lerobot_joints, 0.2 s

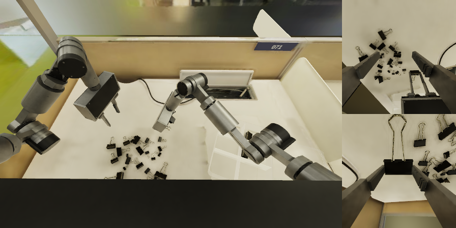R joints 153 -110 -123 -42 33 84 149, 532 74 71, 14 36 -92, -94 35 0, 50. L joints -136 -83 138 -106 -47 126 -137, 491 250 186, 0 0 -100, 95 -33 0, 64. Torso joints 655. Base. Head 0 54. Camera 147 -1 694, 58 1 -82, 1 -100 -1
{"right_j1.pos": 153.2, "right_j2.pos": -110.2, "right_j3.pos": -123.1, "right_j4.pos": -41.7, "right_j5.pos": 33.1, "right_j6.pos": 84.3, "right_j7.pos": 149.0, "right_grip.pos": 55, "left_j1.pos": -135.6, "left_j2.pos": -82.8, "left_j3.pos": 137.7, "left_j4.pos": -105.9, "left_j5.pos": -46.5, "left_j6.pos": 126.0, "left_j7.pos": -137.3, "left_grip.pos": 70, "t1.pos": 654.5, "forward.pos": 0.0, "left.pos": 0.0, "turn_left.pos": 0.0, "pan.pos": 0.0, "tilt.pos": 54.3}

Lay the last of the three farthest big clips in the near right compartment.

{"right_j1.pos": 149.6, "right_j2.pos": -106.9, "right_j3.pos": -120.3, "right_j4.pos": -54.2, "right_j5.pos": 30.3, "right_j6.pos": 93.0, "right_j7.pos": 150.1, "right_grip.pos": 9, "left_j1.pos": -135.6, "left_j2.pos": -82.8, "left_j3.pos": 137.7, "left_j4.pos": -105.9, "left_j5.pos": -46.5, "left_j6.pos": 126.0, "left_j7.pos": -137.3, "left_grip.pos": 70, "t1.pos": 654.5, "forward.pos": 0.0, "left.pos": 0.0, "turn_left.pos": 0.0, "pan.pos": 0.0, "tilt.pos": 54.2}
